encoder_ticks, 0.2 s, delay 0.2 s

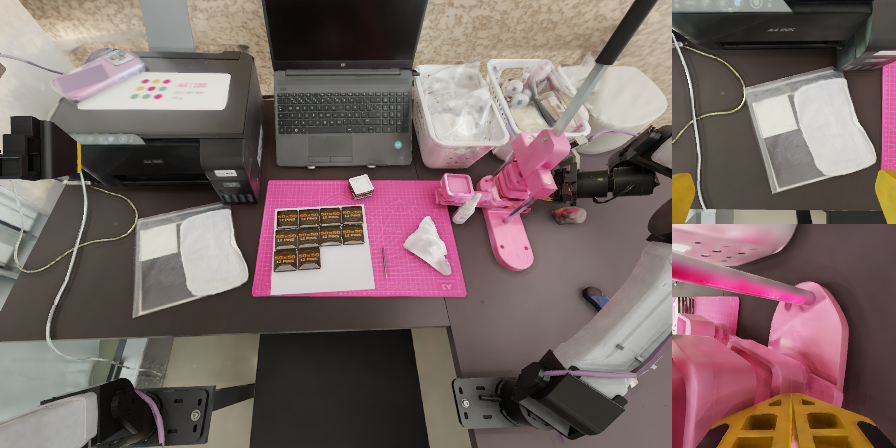R joints -38 142 113 -76 -52 -44, 415 -468 58, 36 72 -59, 13 -67 -73, 0. L joints 13 78 97 -81 5 11, 285 358 313, 47 2 -88, 2 -100 -1, 94. Camera 56 0 562, 48 -3 -88, -3 -100 2
1617,3666,3333,1180,1456,1550,0,2191,2936,3150,1125,2105,2167,94

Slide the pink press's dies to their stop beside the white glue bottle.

1625,3676,3331,1153,1449,1551,0,2191,2936,3150,1125,2105,2167,94
